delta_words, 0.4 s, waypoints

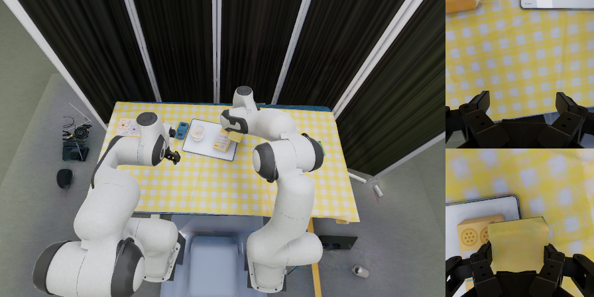R 103 1148 714, -1 100 -1, 94 1 -35, 60. L -242 994 457, 0 100 0, 97 0 -22, 85. Camera 1232, 1 89 46, 100 -2 0

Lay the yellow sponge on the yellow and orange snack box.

R left 40 tipaway 0 close 39 L left 1 down 1 near 1 tipaway 0 open 1
